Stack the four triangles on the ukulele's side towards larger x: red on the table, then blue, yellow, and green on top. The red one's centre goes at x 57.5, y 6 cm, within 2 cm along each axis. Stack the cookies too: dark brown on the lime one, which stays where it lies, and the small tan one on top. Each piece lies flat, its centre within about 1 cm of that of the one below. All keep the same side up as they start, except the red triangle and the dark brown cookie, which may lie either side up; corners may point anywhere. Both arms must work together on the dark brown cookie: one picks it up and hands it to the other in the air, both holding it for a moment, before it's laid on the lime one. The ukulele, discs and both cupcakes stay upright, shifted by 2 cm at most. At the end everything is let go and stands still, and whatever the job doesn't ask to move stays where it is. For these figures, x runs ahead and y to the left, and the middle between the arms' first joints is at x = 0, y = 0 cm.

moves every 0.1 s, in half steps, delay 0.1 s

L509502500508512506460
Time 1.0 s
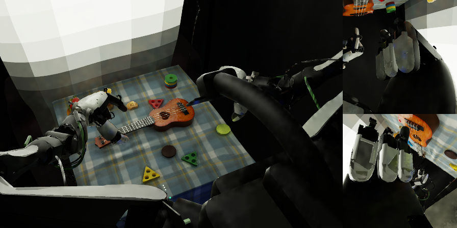C546 R543695449462591484579522442093 L470687420583554514487494599094

R497500497 L519504502517526510460
R497500497 L523504503524530511460
R497500497 L524508504524530511477
L527508503522532510488
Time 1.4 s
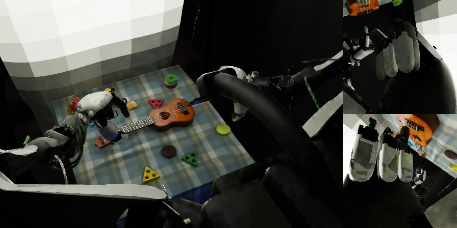C546 R543695449462591484579522442093 L472687420580560508504482598051

L529508504522532510500
L528506506525530509500
L529506504523530508500
L529506504522532510500
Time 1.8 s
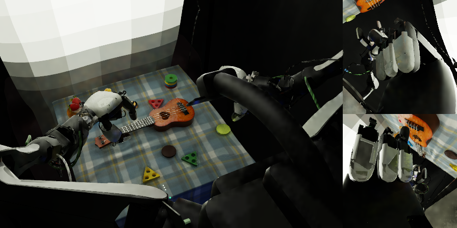C546 R543695449462591484579522442093 L476689420575566500527469591044

L529506504522532510500
L528504506525532509500
L530502507525532509500
L530502507525532509500
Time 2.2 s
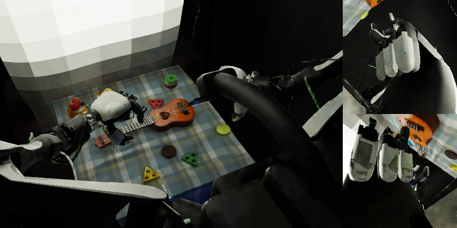C546 R543695449462591484579522442093 L479691419568573494549460578044

L530502507523532508500
L530502507522532510500
L530502507524532511500
L532500508525532509500
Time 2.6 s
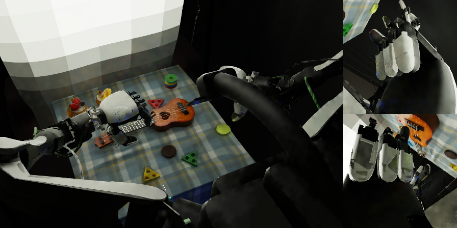C546 R543695449462591484579522443093 L483693419560580491568456559044

L532500506525532509500
L532502506525532509500
L532500506523532508500
L532500506523532508500
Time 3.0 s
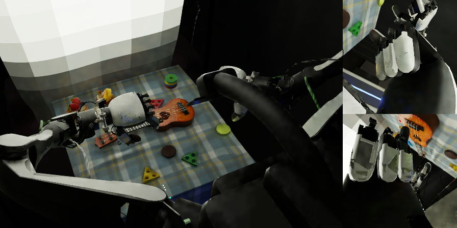C546 R543695449462591484579522443093 L487694419550586492582455535044

L532500506525534509500
L532500506524534511500
L534500507522532510500
L536498507523532508500
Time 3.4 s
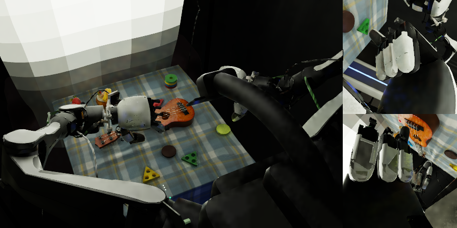C546 R543695449462591484579522443093 L491696419541591495591460509044

L535498505525534509500
L534498502525534509500
L536498503523534508500
L536498503522534510500
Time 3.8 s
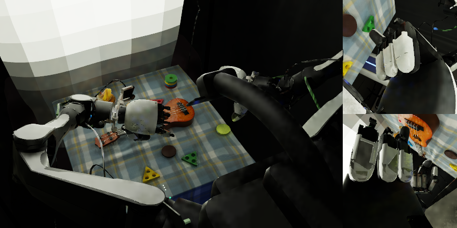C546 R543695449462591484579522443093 L495697419532595502593469483044

L535498505522532510500
L536498503523532508500
L534498502522534510500
L532500501520532509500
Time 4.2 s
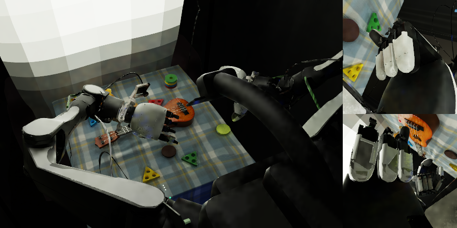C546 R543695449462591484579522443093 L499698420525596510589481459044

L534496502519528506500
L530496502515522505500
L526496501515522507500
L527498499515524507500
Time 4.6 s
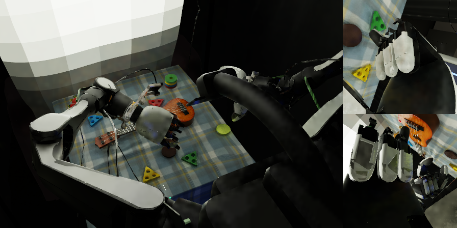C546 R543695449462591484579522443093 L502699420520596518582493444044

L529496500515524505500
L524494500508514501500
L518494499503506499500
L512494499
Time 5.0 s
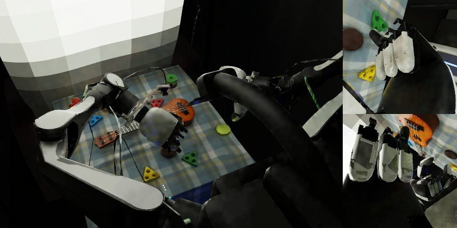C546 R543695449462591484579522443093 L504700420519596523576501435044

L507496499
L507496499
L507496499
L507496499
L507496499
L506496501
L507496499
L504496500
L506496501
L504496500
L504496500
L504496500
L504496502
L504496502
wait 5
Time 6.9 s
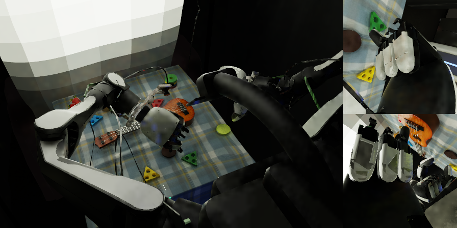C546 R543695449462591484579522442093 L505699420519595523575500434044

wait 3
L507514503500500500483
L513528506500500500483
L516536507500500500488
L515540507
L511528505
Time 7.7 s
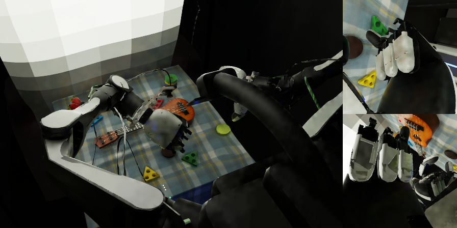C546 R543695449462591484579522442093 L508703421520595523575500433028

L505524502
L502522501
L499522502
L499520502
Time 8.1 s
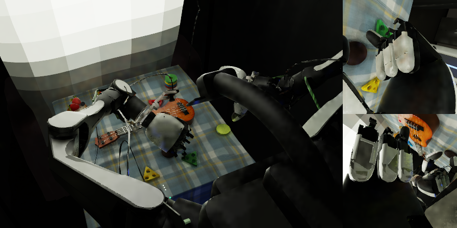C546 R543695449462591484579522442093 L509707422520595523575500433028

L500518500
L498516499
L498516499
L500516500
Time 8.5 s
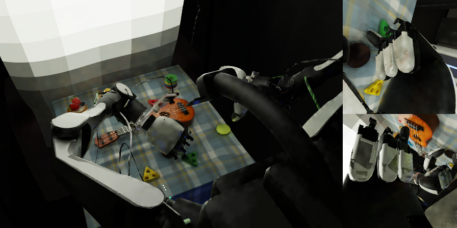C546 R543695449462591484579522442093 L509710422520595523575500433028

L500512500
L500506500
L500506500
L500506500
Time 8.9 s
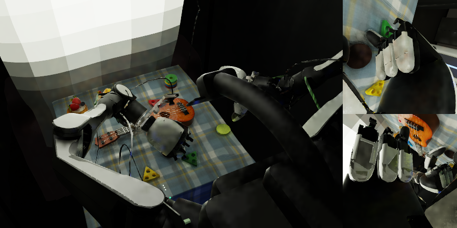C546 R543695449462591484579522442093 L509711422521595523575500433028

L498506499
L498506499
L500506500
L500506500
L500506500
L498506499
L498506499
L500506500
L500506500
L488502488
L477498479
L454500471499496502500
L436500467497494501500
L422500470499490502500
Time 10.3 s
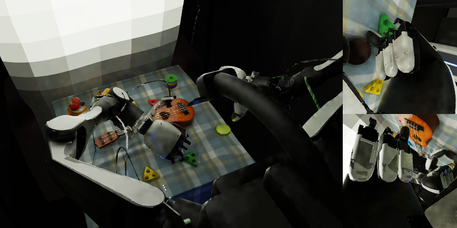C546 R543695449462591484579522442093 L506710419521595524575500434028

L419500471499488502500
L418502468498488504500
L418502468498490504500
L419500466498490504500
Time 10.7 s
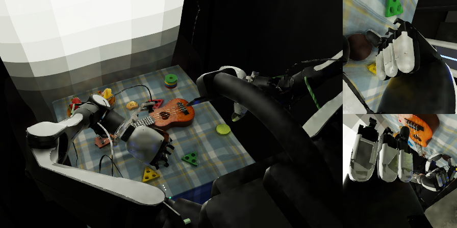C546 R543695449462591484579522442093 L494710413520595525579500438028

L420500464498488504500
L426500460498488504500
L428502455496488505500
L437502455492486508500
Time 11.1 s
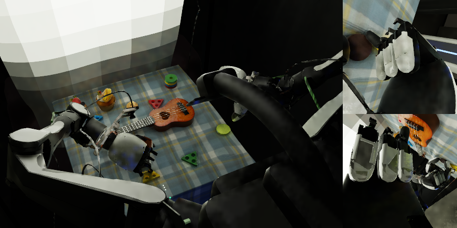C546 R543695449462591484579522442093 L482710407519595526582499443028

L443502455489486510500
L451502452486486511500
L455502449486486511500
L461502445486486511500
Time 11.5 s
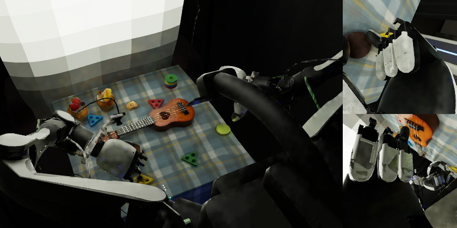C546 R543695449462591484579522442093 L475710400513597521587499451028

L463502444486484511500
L467500446487486510500
L466498443485486509500
L465500436485490509500
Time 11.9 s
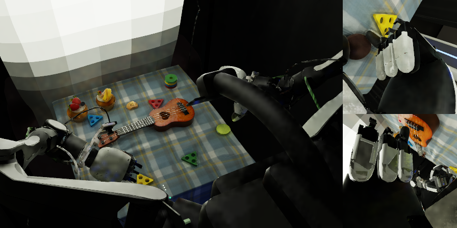C546 R543695449462591484579522442093 L470710391507599514591499460028

L465500432488492508500
L473498453491496505500
L475498454493498506500
L477498457494498504500
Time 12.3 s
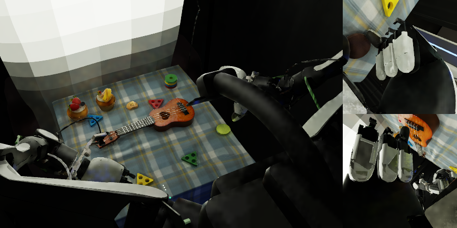C546 R543695449462591484579522442093 L465711381503600508593500464028

L479498453492498503500
L483498469494498504500
L485498474494498504500
L488498477
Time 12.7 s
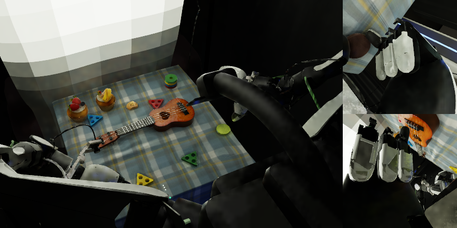C546 R543695449462591484579522442093 L463711375501600504594500465028

L488498477
L489498480497498503500
L489498480
L490498483497498503500
